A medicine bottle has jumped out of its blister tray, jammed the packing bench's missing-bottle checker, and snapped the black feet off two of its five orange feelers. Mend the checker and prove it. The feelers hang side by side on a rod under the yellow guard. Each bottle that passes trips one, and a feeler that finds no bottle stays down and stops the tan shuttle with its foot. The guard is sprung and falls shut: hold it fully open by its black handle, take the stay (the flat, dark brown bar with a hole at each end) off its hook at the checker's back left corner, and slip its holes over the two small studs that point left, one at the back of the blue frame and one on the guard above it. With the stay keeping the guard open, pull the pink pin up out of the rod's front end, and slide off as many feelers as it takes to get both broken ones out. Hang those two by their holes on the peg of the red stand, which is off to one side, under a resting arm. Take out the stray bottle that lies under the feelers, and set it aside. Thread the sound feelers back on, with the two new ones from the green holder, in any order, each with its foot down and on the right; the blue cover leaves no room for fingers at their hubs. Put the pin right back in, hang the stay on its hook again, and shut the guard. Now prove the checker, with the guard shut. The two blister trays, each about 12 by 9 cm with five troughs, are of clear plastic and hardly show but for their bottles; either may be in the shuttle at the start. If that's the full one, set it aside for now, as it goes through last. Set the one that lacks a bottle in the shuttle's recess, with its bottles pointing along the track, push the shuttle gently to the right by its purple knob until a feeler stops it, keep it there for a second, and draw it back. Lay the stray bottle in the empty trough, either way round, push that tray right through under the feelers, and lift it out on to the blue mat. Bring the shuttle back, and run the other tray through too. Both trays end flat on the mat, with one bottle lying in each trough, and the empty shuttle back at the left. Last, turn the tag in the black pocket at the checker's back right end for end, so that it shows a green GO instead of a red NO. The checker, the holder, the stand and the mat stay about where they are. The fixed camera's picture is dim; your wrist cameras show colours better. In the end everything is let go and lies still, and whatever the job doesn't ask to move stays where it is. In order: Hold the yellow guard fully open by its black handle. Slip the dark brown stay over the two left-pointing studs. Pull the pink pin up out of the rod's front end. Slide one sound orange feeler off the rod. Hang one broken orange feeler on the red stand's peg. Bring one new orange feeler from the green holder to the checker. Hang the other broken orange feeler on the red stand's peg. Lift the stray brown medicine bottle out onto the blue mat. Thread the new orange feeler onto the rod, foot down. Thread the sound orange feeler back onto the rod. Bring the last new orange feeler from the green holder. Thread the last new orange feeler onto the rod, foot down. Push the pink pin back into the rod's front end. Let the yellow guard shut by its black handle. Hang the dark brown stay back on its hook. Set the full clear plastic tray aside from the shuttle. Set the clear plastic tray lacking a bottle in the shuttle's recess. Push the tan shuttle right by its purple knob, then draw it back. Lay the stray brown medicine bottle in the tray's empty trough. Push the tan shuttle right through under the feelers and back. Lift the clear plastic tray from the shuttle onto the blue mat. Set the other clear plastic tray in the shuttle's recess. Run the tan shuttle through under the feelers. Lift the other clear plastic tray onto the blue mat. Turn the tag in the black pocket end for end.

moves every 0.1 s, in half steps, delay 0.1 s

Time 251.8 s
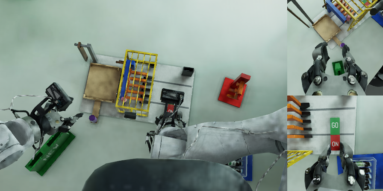C576 R524754295509582557599501483025e587663266 L450726294556567549565501424039e370641213

R503512497e486490508
hold
hold
hold
hold
R500500500500500500515
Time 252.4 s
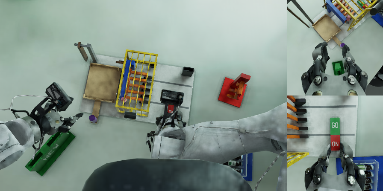C576 R525756294510582557599500483025e585662267 L450726294556567549565501424039e370641213

R500500500500500500515
R500500500500500500512
hold
hold
hold
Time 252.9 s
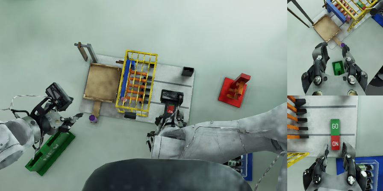C576 R524756294510582557599500483039e585659268 L450726294556567549565501424039e370641213

hold
R501472506488500503500
R501444513478500505500
R506450550460502508500
R510480570441502510500e482378523
R521488593430502510500e442374527
R523486603420500511500e406394530
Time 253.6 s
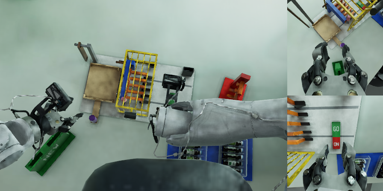C576 R524752299503596527599501483039e585646270 L450726294556567549565501424039e370641213

R523478588438498507500e420424521
R521472569456498504500e438448514
R520470552477498501500e462466508
R514480533
R506496508
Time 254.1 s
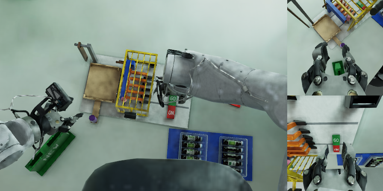C576 R527749310499600501599501483039e576636273 L450726294556567549565501424039e370641213

hold
hold
hold
R500518500
R500536500
R501548497499498498500
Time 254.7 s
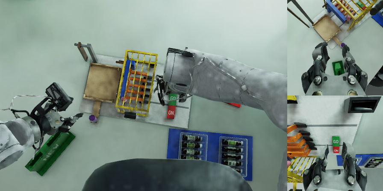C576 R527751310499600501599501483039e575636273 L450726294556567549565501424039e370641213

R501548497
R499528498
R501510497e487500501
Re492494501
hold
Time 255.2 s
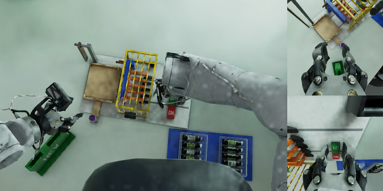C576 R527758310500600501599500484039e572641274 L450726294556567549565501424039e370641213

hold
hold
R500500500500500500470
R500500500500500500470
R500500500500500500481
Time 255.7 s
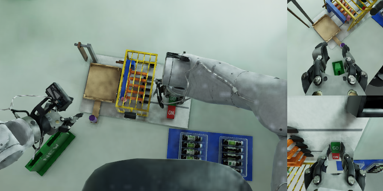C576 R527758310500600501599500484027e572641274 L450726294556567549565501424039e370641213

R500500500500500500486
R500500500500500500486
R500500500500500500486
R503458503506500499490
R504416505514500496490
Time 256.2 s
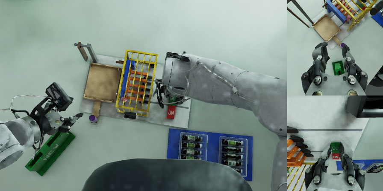C576 R527756310501600502599499484024e574639273 L450726294556567549565501424039e370641213

R509402520545500494490
R514412529570500491490
R519420518578498488490e554480483
R519416520586498487490e528492490
R524420526593498484490
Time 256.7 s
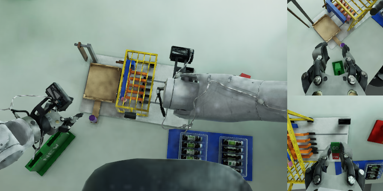C576 R530738317508589545599500483024e583632271 L450726294556567549565501424039e370641213

R532426530600500483490
R534440533601502482490
R536452537606502483490e345520530
R534472540603500482490e133484493
R538468564596498474490e122524452
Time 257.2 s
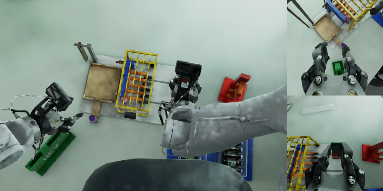C576 R536729324516542589598503481024e573638272 L450726294556567549565501424039e370641213

R526440576578494479490e236532437
R492430562554490490490e357526451
R477468523517492495490
hold
hold
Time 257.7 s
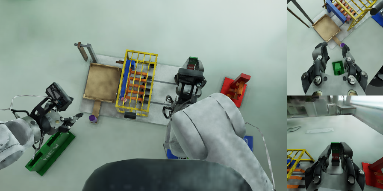C576 R540722333517504598598500483024e531639267 L450726294556567549565501424039e370641213

hold
R497498499491480499490
R496494500480458500490
R506488499478452499490e552442519
R510484502480454498490e571444524
R519490503488480498490
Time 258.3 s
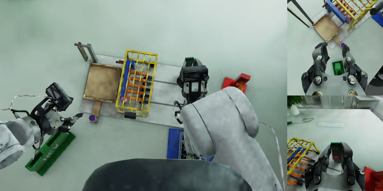C576 R537722332487517598599500513024e534633268 L450726294556567549565501424039e370641213

R514492503
hold
hold
hold
R501506497e518498505
R503512492496500500490e556496515
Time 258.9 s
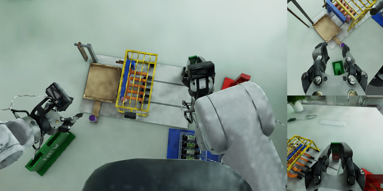C576 R539721332482521596598499518024e544629270 L450726294556567549565501424039e370641213

R503510492494500501490e599494523
R504496498e623492519
R504476509502504506490e620496510
R503474512505504507490e583500501
R503486507504502505490e537502499
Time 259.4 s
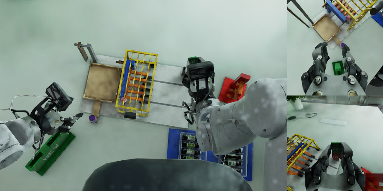C576 R539720332482522596598499519024e562628274 L450726294556567549565501424039e370641213

hold
hold
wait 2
Re530506498
Re558514497
Re571520493
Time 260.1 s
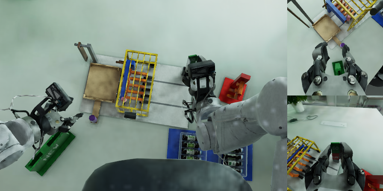C576 R539719333481520596598499519024e572630273 L450726294556567549565501424039e370641213

Re570524490
Re568526486
Re565530483
Re563532479
Re562536478
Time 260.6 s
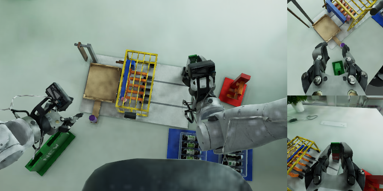C576 R539719333481520596598499519024e587636270 L450726294556567549565501424039e370641213

Re559538475
Re555540472
Re552544469
Re549546466
R504502498e545546463
